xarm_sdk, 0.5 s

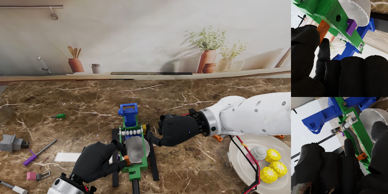R 460 -52 139, 16 47 -87, 21 -87 -43, 41, tips -4 -122 203, 10 -171 195, -25 -133 94, -8 -135 88, 8 -125 80. L 370 47 143, 15 -95 -26, 99 15 2, 7, tips 2 142 194, 7 150 183, -23 131 94, -13 128 84, 4 124 76. Camera 160 -10 625, 69 0 -73, 0 -100 0
right.set_servo_cartesian([459.9, -52.1, 138.7, -153.4, -14.1, 6.8])
right.set_gripper_position(348)
right.move_thumb(-3.7, -121.7, 203.1)
right.move_index(10.0, -170.7, 194.9)
right.move_middle(-25.5, -133.3, 93.9)
right.move_ring(-7.9, -135.4, 87.9)
right.move_little(8.2, -124.8, 79.8)
left.set_servo_cartesian([370.2, 47.0, 143.3, 175.1, 74.6, 93.8])
left.set_gripper_position(64)
left.move_thumb(1.7, 141.5, 193.7)
left.move_index(6.8, 150.5, 182.7)
left.move_middle(-22.7, 130.7, 94.1)
left.move_ring(-13.1, 128.4, 84.4)
left.move_little(4.4, 123.6, 75.9)

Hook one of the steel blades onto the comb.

right.set_servo_cartesian([460.0, -51.9, 138.9, -153.4, -14.1, 6.8])
right.set_gripper_position(364)
right.move_thumb(-3.3, -121.9, 202.9)
right.move_index(10.2, -170.4, 194.7)
right.move_little(8.3, -124.7, 79.9)
left.set_servo_cartesian([362.7, 46.8, 135.7, 164.2, 74.2, 82.6])
left.set_gripper_position(0)
left.move_thumb(1.5, 141.5, 193.8)
left.move_index(6.7, 150.7, 182.9)
